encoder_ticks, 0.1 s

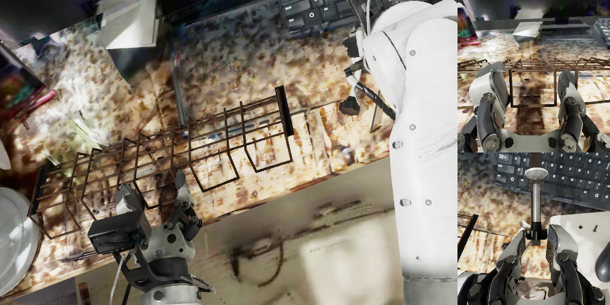R joints -68 -90 102 -95 -87 -21 66, 541 -280 128, 68 11 -73, 16 -99 0, 27. L joints 74 -84 -31 -63 46 42 43, 450 59 72, 100 -3 1, -3 -100 0, 64. Camera 80 -238 853, 43 21 -88, -19 -93 -31
1274,1028,3212,966,1061,1812,2803,27,2887,1098,1695,1336,2571,2530,2539,64

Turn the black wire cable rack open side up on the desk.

1274,1028,3212,966,1061,1812,2803,0,2886,1098,1695,1340,2573,2528,2542,24
